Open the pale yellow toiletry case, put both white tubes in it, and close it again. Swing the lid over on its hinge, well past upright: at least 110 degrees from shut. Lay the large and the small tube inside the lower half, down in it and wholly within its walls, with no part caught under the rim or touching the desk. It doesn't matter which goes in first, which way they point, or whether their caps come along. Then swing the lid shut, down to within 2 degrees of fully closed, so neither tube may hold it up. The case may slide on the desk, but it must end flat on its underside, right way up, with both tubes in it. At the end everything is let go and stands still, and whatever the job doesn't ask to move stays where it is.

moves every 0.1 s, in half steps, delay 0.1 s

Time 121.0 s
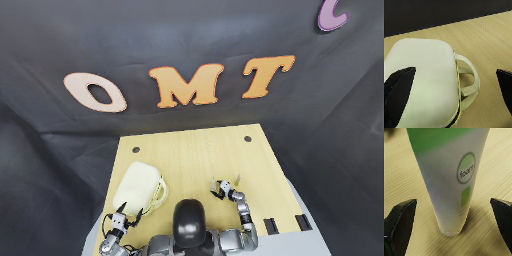C550 R526755342428543555561502579071e561732270 L425706304529525592594508468078e426727247

R555434459521502489500 L543448570535524553480e485494540
R542416471544500471500 L551448572534524557487e480484534
R513410489559496460495 L560450561530524556488
R498416501564496453495 L557452553528518556494
R473426508564490453493 L543468537521510544500
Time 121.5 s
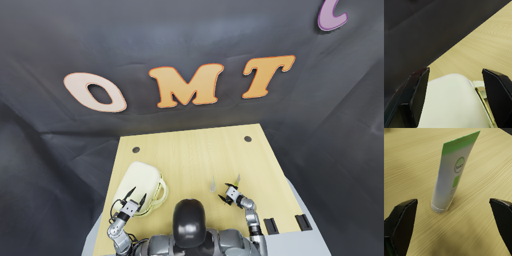C550 R535744334435541564560476577069e566727258 L434695318537516592576551461052e422726256

R459436507564486455495 L527478525517506533500
R435450505563480459493 L514490511510502517500
R417464503563474461495 L505492505506500508500
R395482502562468465493 L500494502
R378494502559462469495 L498494501e496492489
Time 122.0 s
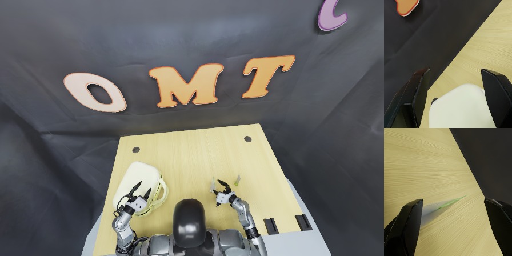C550 R524732336437528573535427559058e565728258 L439692322538515591564567462051e421723258

R365516499558460473492 L498496500e497492487
R359534498555460474494 L502494499
R354548490555460476492 L500492500
R353554488555458476495
R355558487555456474494
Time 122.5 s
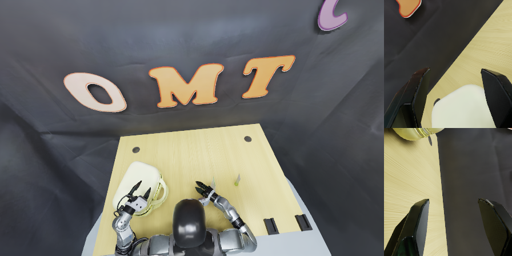C550 R494735338422510561506403524046e557734271 L439691323537514592564568464051e420722257

R357560489556456472500
R366558491552458473500
R374554493549460475500
R409544493538470480500 Le497492487
R438532492526478484500 Le497492485
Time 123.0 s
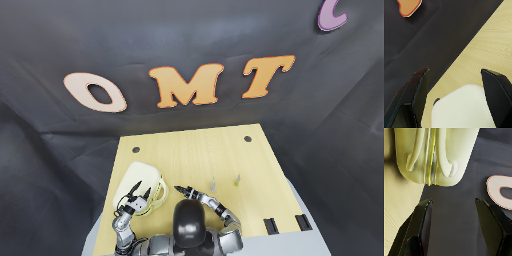C550 R464744337407505537487403481041e543735289 L439691323537514592564568464051e420722257

R470516495514488493500
R482500498506494499500
R490494498
R492488498
R492488498
